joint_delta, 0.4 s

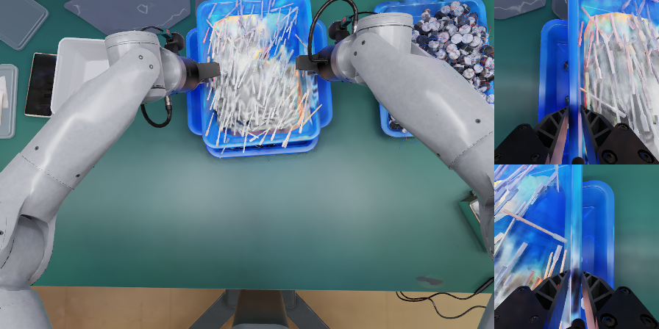R joints -7 -63 -20 -58 139 43 -24, 574 -114 99, 23 27 -94, 6 -96 -26, 12. L joints 20 -56 -6 -67 -136 43 44, 553 124 99, 25 -24 -94, 6 -96 26, 14. Camera 301 0 851, 9 4 -100, 0 -100 -4

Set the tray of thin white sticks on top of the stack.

R493490498518490505514488 L484492537517495491474486
